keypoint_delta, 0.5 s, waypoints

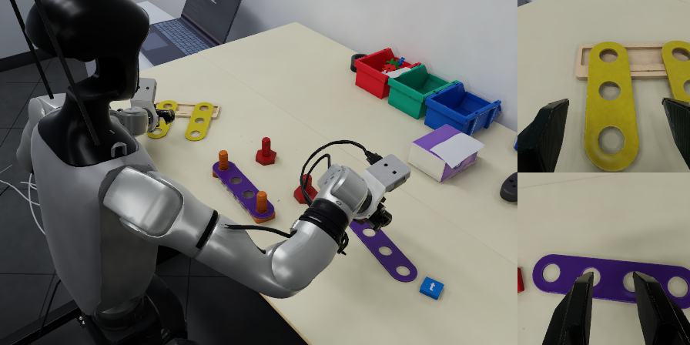R 216 628 659, 54 73 41, 53 8 -85, 30. L -244 658 1037, 10 44 89, 99 1 -12, 71. Camera 708, 0 63 78, 100 0 0

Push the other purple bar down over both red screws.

R497532514505506496511502466 L500500500505499500496499501
